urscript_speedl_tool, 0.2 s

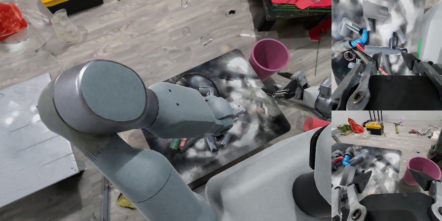R 430 834 400, -53 58 62, 74 -2 67, 101. L 183 832 191, 19 98 9, 45 0 -89, 54. Camera 1215, 0 95 31, 100 0 0

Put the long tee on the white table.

speedl(in_tool([0.000, 0.000, 0.000, 0.00, 0.00, 0.00]), a=5) # right
rq_move(0) # right
speedl(in_tool([0.027, 0.016, 0.008, -0.03, -0.07, 0.11]), a=5) # left
rq_move(119) # left
